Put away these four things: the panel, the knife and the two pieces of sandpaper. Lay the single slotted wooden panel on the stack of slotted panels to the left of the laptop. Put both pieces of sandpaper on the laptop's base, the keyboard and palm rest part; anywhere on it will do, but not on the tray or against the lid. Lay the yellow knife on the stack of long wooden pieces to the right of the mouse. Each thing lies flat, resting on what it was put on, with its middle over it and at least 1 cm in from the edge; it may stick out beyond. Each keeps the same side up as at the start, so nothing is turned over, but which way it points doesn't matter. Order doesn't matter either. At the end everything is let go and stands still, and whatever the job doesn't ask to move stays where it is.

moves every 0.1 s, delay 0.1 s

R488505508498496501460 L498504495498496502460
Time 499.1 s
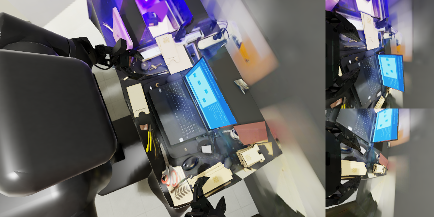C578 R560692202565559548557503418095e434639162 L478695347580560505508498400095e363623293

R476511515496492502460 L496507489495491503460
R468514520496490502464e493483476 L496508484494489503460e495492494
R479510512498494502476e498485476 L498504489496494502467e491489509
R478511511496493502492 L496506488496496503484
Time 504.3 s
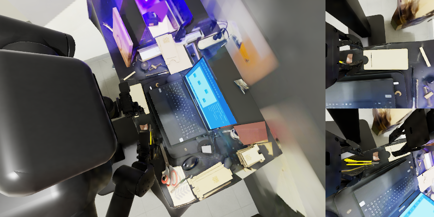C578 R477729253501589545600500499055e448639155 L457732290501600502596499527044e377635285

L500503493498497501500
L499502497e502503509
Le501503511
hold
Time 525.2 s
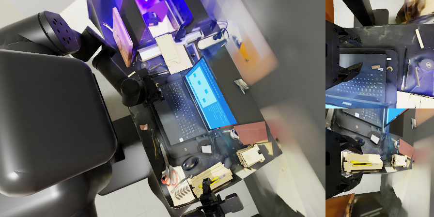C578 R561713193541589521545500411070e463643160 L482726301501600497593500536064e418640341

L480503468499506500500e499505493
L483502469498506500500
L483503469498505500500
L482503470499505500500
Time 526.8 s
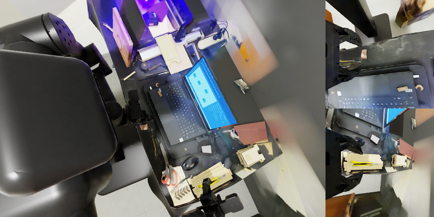C578 R561713193541589521545500411070e463643160 L467729274502600493598500518064e415646331

L497500496
L497500499
L498501500
L498501500
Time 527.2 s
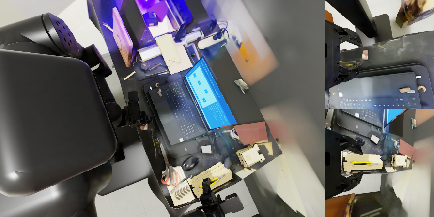C578 R561713193541589521545500411070e463643160 L466729273501600493598500518064e415646330

L498500500
L498500500
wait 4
L500512500
L500523500
L499523500
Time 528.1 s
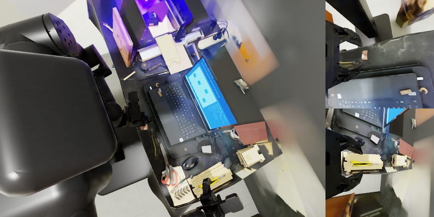C578 R561713193541589521545500411070e463643160 L466734273501600493598500518064e414646329

L500518500
L501513500
L501510501
L501507500
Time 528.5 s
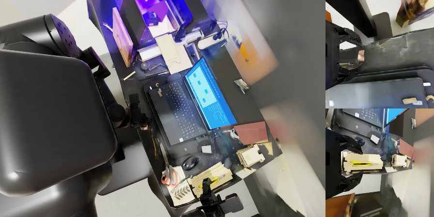C578 R561713193541589521545500411070e463643160 L466739273501600493598501518064e413647327

L501505500
L501503499500501500466
L501501500500501500466
L501500500500500499473
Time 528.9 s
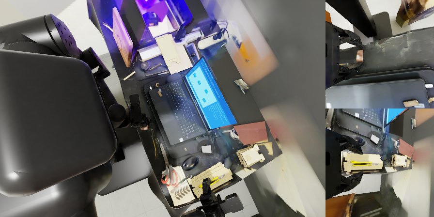C578 R561713193541589521545500411070e463643160 L466740273501600493598500518048e412647327

L500500500500500500483e497501497
L500500500500500500483
L501501500500500500483
L501486500
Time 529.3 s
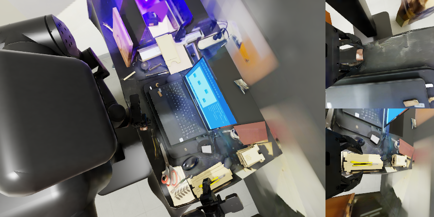C578 R561713193541589521545500411070e463643160 L466740273501600493598500518047e412647327

L501472500
L510466502
L516468505
L514481505
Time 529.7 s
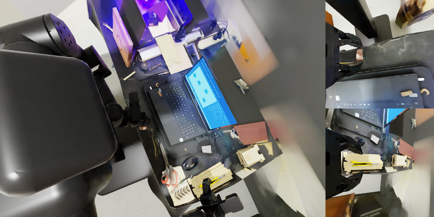C578 R561713193541589521545500411070e463643160 L468729274500600493598501518047e414646329

L506494502
hold
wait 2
L513499509
L526499516
